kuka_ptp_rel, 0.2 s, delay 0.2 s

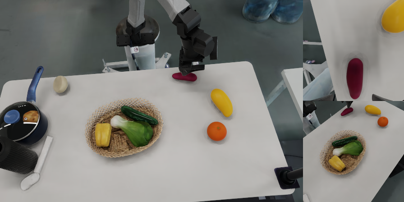R joints 40 102 80 -57 -9 -37, 256 218 85, 4 25 -97, 98 -21 -1, 74. Camera 826 75 879, -46 -1 -89, 5 100 -4

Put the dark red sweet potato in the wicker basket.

PTP_REL {A1 0.73, A2 2.22, A3 -3.52, A4 5.71, A5 0.62, A6 1.30}
GRIP(74.0)
